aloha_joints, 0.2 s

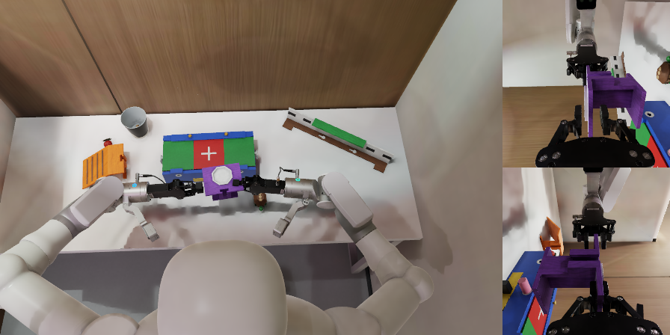R joints 38 46 -48 -89 -34 -53 0, 436 -11 208, 11 99 0, 0 0 100, 6. L joints -82 58 111 -84 40 -51 45, 426 99 208, 5 -100 0, 0 0 -100, 23. Camera 1 -25 1228, 43 -2 -90, -3 -100 1
[-1.433, 1.005, 1.935, -1.463, 0.696, -0.894, 0.792, 0.33, 0.664, 0.800, -0.846, -1.547, -0.595, -0.932, 0.005, 0.08]

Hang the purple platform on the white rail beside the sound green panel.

[-1.435, 0.964, 1.935, -1.485, 0.656, -0.866, 0.747, 0.34, 0.664, 0.800, -0.846, -1.547, -0.596, -0.932, 0.005, 0.00]
